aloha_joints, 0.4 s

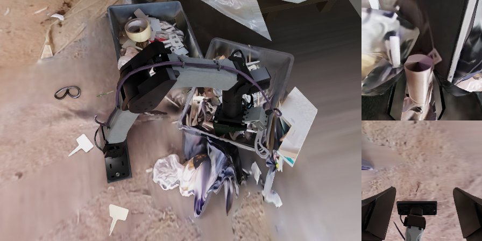R joints -12 86 110 -87 -5 -9, 277 -277 300, 45 0 -89, -2 -100 -2, 87. L joints 5 120 89 -60 26 36, 364 209 34, 2 -43 -90, -52 -78 36, 39. Camera 198 -13 772, 5 36 -93, 97 -22 -3
[0.085, 2.097, 1.551, -1.041, 0.448, 0.636, 0.45, -0.205, 1.504, 1.913, -1.519, -0.093, -0.155, 1.00]

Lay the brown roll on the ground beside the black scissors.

[0.073, 2.096, 1.691, -1.166, 0.466, 0.608, 0.00, -0.205, 1.504, 1.913, -1.519, -0.093, -0.155, 1.00]
